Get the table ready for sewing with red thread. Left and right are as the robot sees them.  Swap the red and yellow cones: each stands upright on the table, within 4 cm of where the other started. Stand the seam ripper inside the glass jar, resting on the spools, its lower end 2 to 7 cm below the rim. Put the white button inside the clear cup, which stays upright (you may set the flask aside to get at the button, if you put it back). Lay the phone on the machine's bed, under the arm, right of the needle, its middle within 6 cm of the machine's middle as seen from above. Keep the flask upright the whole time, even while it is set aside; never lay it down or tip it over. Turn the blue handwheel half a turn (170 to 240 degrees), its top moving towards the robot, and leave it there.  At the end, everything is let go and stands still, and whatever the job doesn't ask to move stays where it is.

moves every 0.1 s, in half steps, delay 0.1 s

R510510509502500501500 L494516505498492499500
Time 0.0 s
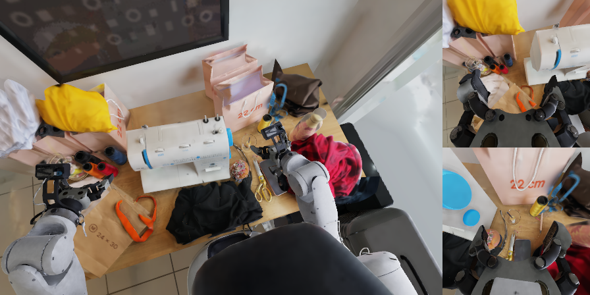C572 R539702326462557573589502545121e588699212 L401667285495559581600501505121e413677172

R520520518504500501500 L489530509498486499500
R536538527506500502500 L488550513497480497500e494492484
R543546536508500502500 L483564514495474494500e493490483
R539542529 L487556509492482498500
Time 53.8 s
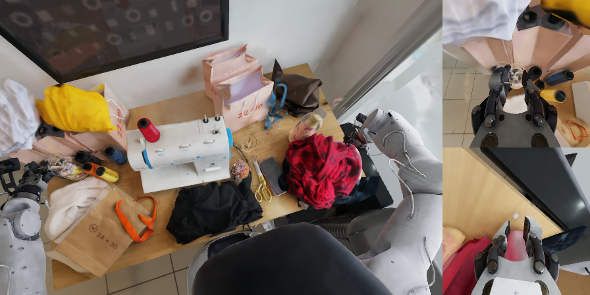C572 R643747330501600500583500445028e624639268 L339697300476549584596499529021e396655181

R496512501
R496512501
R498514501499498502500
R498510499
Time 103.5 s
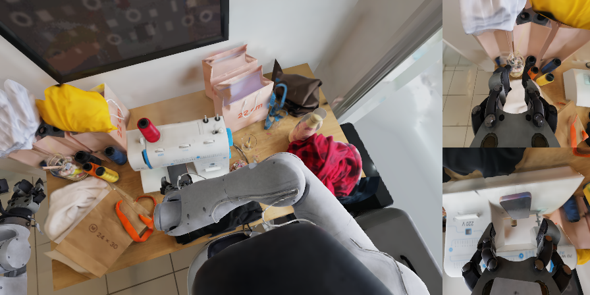C572 R457714286486585551401490489091e532620272 L345686283476549584596499529021e393638160

R511426499479524521500
R510426503479524521500
R509428511480524519500
R506432514478524518500
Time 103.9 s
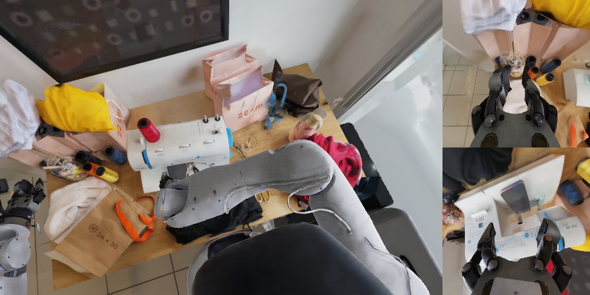C572 R459700285482590539403476509091e541612276 L345686283476549584596499529021e393638160

R506434523478524518500
R505436525478524518500e547464510
R504440528478524518495e544468507
R504440535478524518495
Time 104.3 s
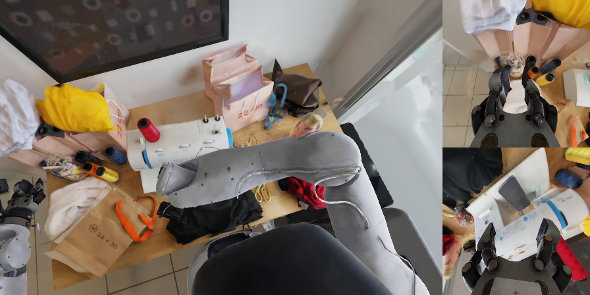C572 R460686289475593526411467532090e551606280 L345686283476549584596499529021e393638160

R503444539478526518493
R503446539478526518500
R501448538476526518495
R501448540476526518500
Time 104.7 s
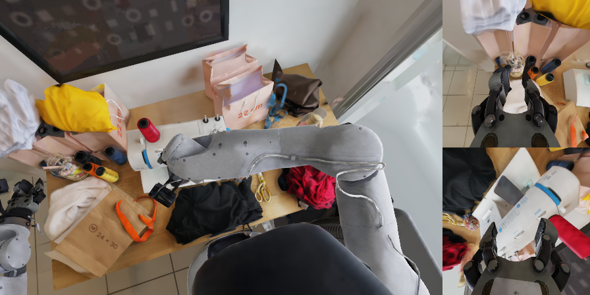C572 R460676295467593515424465554083e558604281 L345686283476549584596499529021e393638160

R500450542476524518495
R500452542476524518500
R501454540476524516495
R499456537476524516500
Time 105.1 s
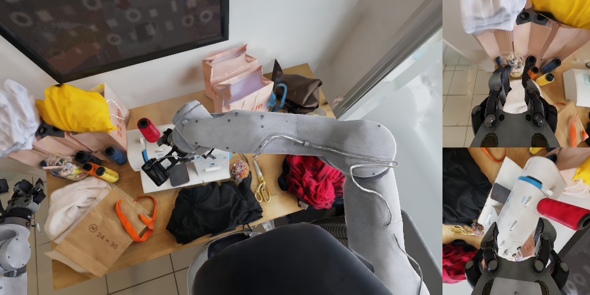C572 R460667302458591506437466570078e563604282 L345686283476549584596499529021e393638160

R497458539476524516500
R494462540476524516500
R488464540476524516500
R482466540475526515500
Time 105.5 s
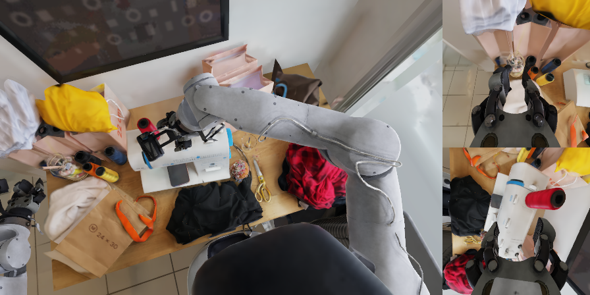C572 R458657310447585498456475586076e564605283 L345686283476549584596499529021e393638160

R476470539475526515500
R471476533477524514500
R471482527477522514500
R475488520479518513500
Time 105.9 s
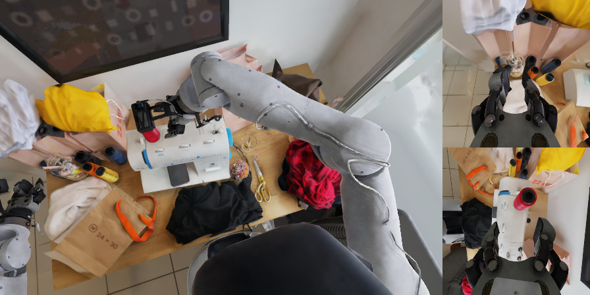C572 R453651318437577494475487596076e562608283 L345686283476549584596499529021e393638160

R481494513485514508500
R483500507486512506500
R482502503485512508500e493524504
R487504502489510507500e496522505
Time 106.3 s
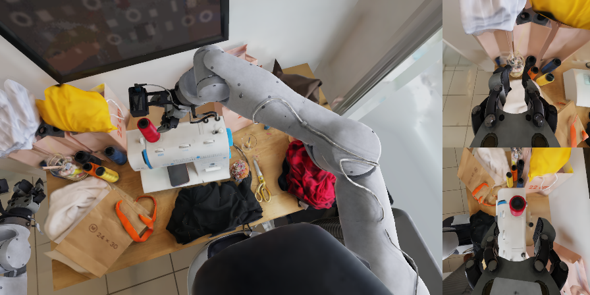C572 R450649320432573493485496599076e560610284 L345686283476549584596499529021e393638160

R490508499493504504500
R489510501
R486512498
R488510492500498500500
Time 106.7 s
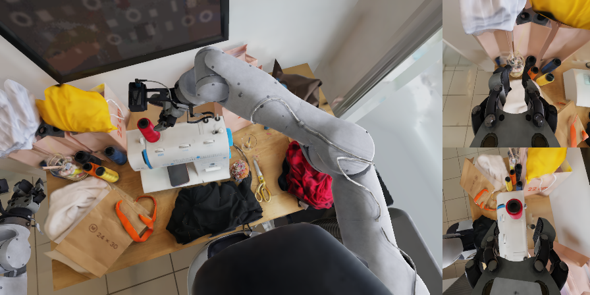C572 R448651321430571492489500599076e559613284 L345686283476549584596499529021e393638160

R492506493
R497504495
R497504495
R499504496
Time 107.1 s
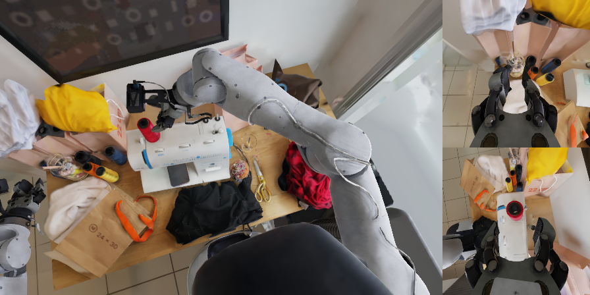C572 R447651321430571492489500599076e557613284 L345686283476549584596499529021e393638160

R499504498
R499504498
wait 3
R489512497
R476522495
R471530491
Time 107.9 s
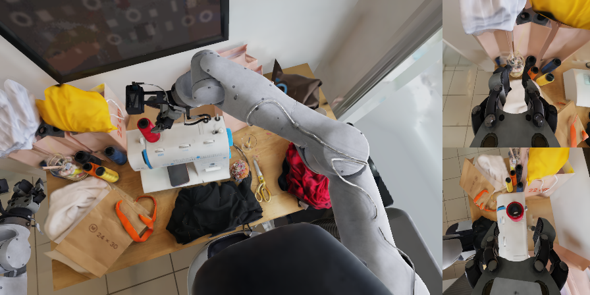C572 R445653320430571492488500599076e556614283 L345686283476549584596499529021e393638160

R475528492498500501500
R479522494
R484518497
R487514496
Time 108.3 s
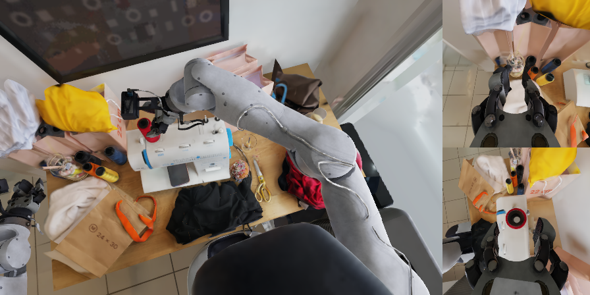C572 R440658319429570491488501599076e552617283 L345686283476549584596499529021e393638160

R492508498
R492508498
R492508500
R490512499
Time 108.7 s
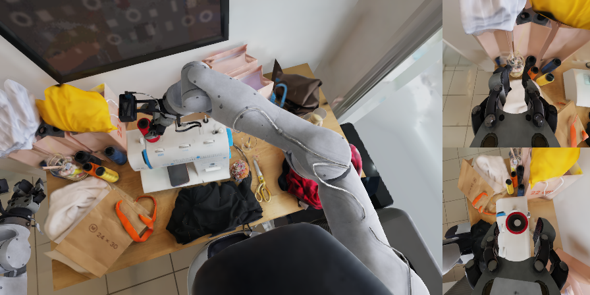C572 R439659319429570491488501599076e550618282 L345686283476549584596499529021e393638160

R490510499
R492508498
R496504499500500500460
R500500500500500500460
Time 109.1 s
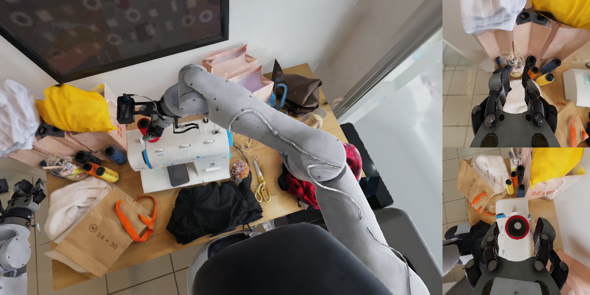C572 R437661318430570491488501599064e548619282 L345686283476549584596499529021e393638160

R499500502500500500460
R499500502500500500460
R500500500500500500460
R502500501500500500460
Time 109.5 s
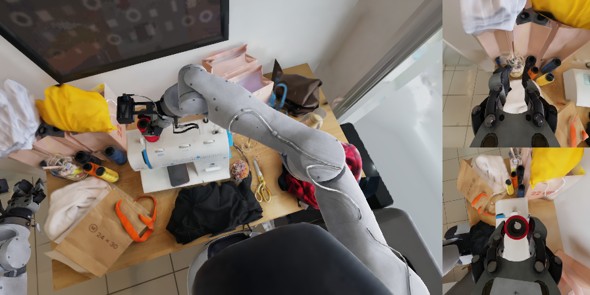C572 R437661319430570491488501599046e548619281 L345686283476549584596499529021e393638160

hold
hold
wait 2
R504476501
R506454502
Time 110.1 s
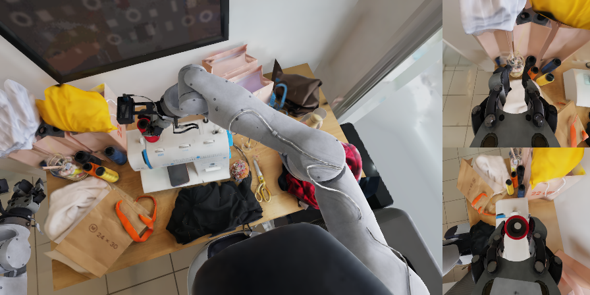C572 R438661318430571491488501599046e550617282 L345686283476549584596499529021e393638160

R526434510504512501490
R549430517506522500490
R566442522504522499490
R570456523504518499490
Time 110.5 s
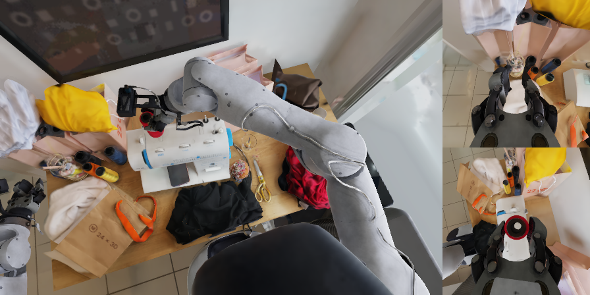C572 R444651320430572499497499600046e557613283 L345686283476549584596499529021e393638160

R570466523502516499490
R551474517502512501490e550500507
R551476519502512501490e550506507
R557478517500514500490
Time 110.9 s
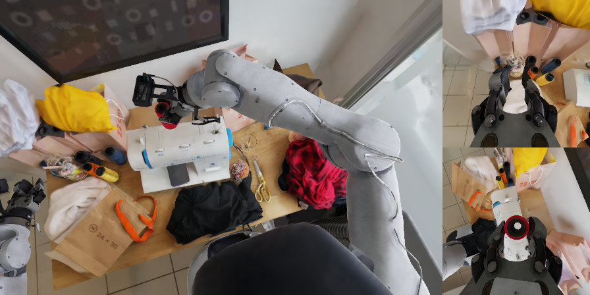C572 R456645324431572507507497600046e570609285 L345686283476549584596499529021e393638160

R570478523502516501490
R551478517504510501490
R553480518502510501490
R561482518502514501490
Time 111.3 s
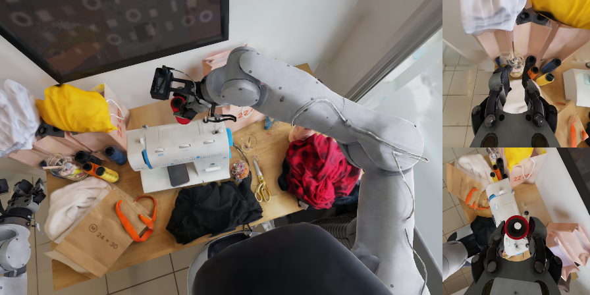C572 R468643327433573513515496599046e582609285 L345686283476549584596499529021e393638160

R572478524502516501490
R553482518502510501490e543510496
R553486518502512501490e541514496
R561490518501514502490
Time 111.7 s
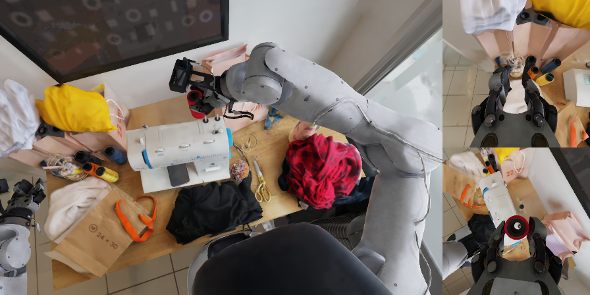C572 R479640330434573519522494597046e590609284 L345686283476549584596499529021e393638160

R575490523502516501490
R555490519502512501490
R554494516502512501490
R564500517502514501490
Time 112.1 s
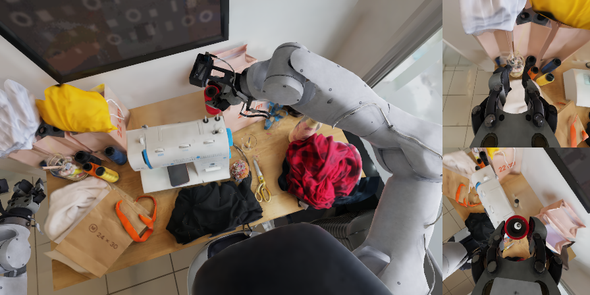C572 R491639333436572526531493595046e600611281 L345686283476549584596499529021e393638160

R577502523502516501490
R555500519502512501490e537520488
R552512516500512500490e534526490
R554524514499514502490
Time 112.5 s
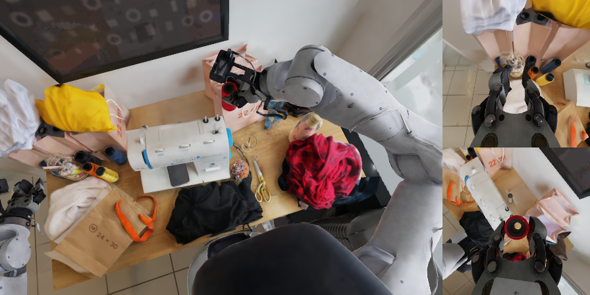C572 R502640336438572532538492592046e608613279 L345686283476549584596499529021e393638160

R568534518500516500490
R548522513501512502490
R542532513499512502490
R546544514499514502490
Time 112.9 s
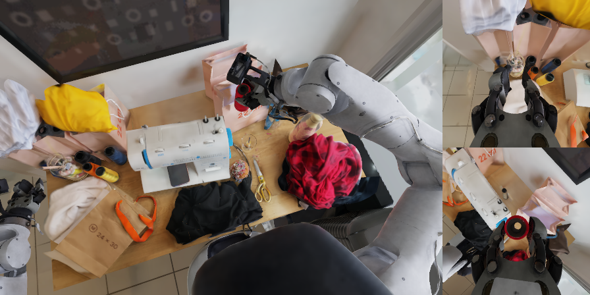C572 R512645339441571537545492589046e615617275 L345686283476549584596499529021e393638160

R554556514500516500490
R539540510500510500490
R533542508499510502490
R536550511501512502490
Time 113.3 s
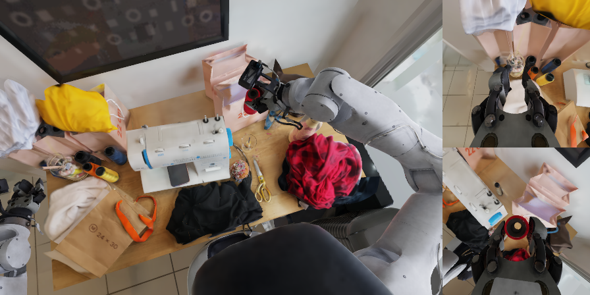C572 R520654341443571542552491585046e621621271 L345686283476549584596499529021e393638160

R547566510500514500490
R533548508500510500490e519528485
R531548507499510502490e517528486
R533554510499512502490
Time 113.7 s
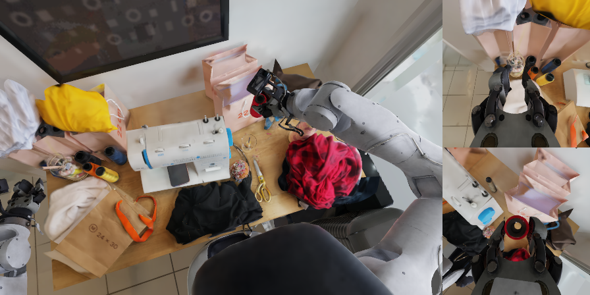C572 R527664343446570546557491581046e625626268 L345686283476549584596499529021e393638160

R541568510498516501490
R527548506498510501490
R528550504500510500490
R529556509502512501490
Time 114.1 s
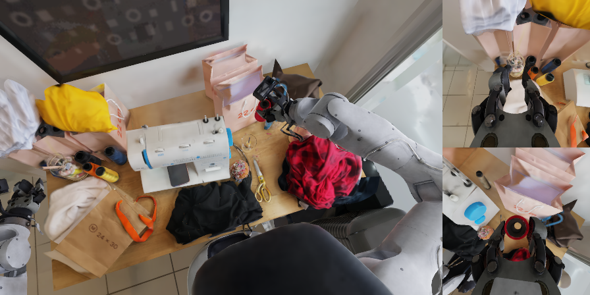C572 R533674344449570550563492577046e628629265 L345686283476549584596499529021e393638160

R536572507498514499490
R525550506498510501490
R525550508499510502490
R528558512501514502490
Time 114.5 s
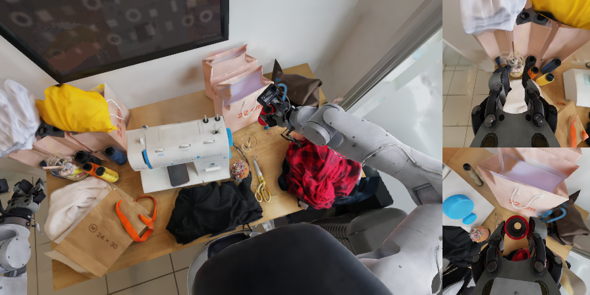C572 R538685345452570553569492572046e630632263 L345686283476549584596499529021e393638160

R534576510498514499490
R523554507498510499490
R520552510498512499490e496526499
R516560515499514502490e493530502
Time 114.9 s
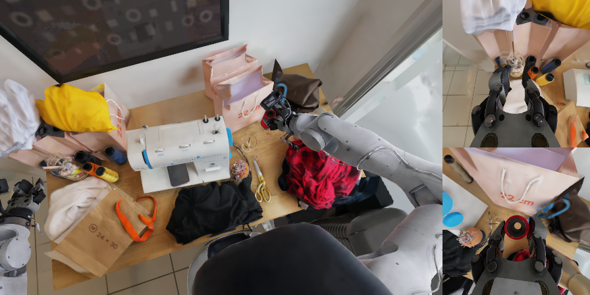C572 R543697348456569557575492566046e630636263 L345686283476549584596499529021e393638160

R517576513497516503490
R512556508498510501490
R503554509498512501490
R497562516499516504490
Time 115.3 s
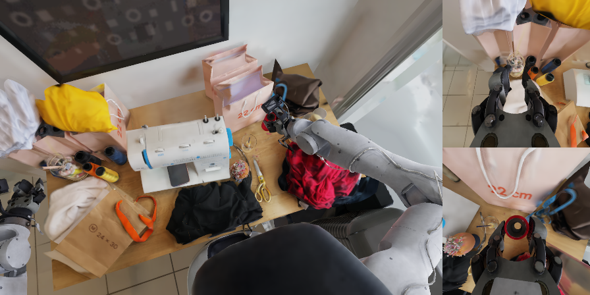C572 R546708350460569560580494560046e628640264 L345686283476549584596499529021e393638160

R493576515497516503490
R495556509496512501490
R486546511495512503490
R481540515496512505490
